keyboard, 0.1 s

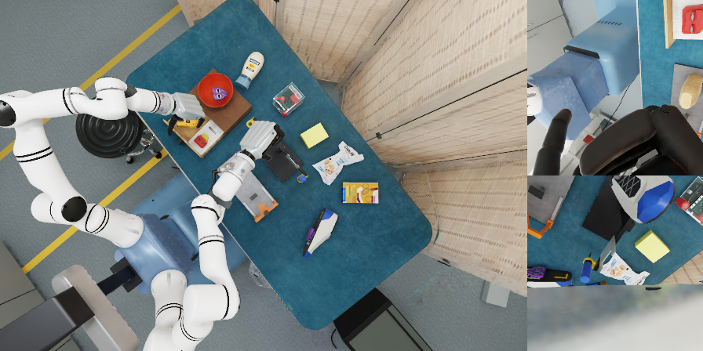R 22 882 132, 26 96 -5, 26 -2 97, 77, tips -32 57 140, -35 147 137, -30 80 72, -46 83 66, -64 89 60. L -268 942 191, -20 68 -71, 72 59 36, 90, tips 36 49 139, 37 154 135, 32 81 71, 49 85 65, 65 90 57. Camera 1235, -1 100 4, 100 1 0

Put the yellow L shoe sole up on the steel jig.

R> d6 f2 s9 i1 e4 j1 z7 L> z6
